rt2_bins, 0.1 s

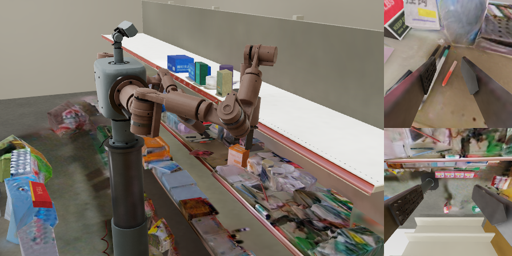R 336 -489 312, -2 0 -100, -1 -100 0, 82. L 515 252 49, 69 20 -70, 28 -96 0, 41. Camera -335 -1656 852, 35 87 -34, 93 -37 0

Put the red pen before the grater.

0 128 128 128 128 128 128 1 128 127 126 128 128 119 144
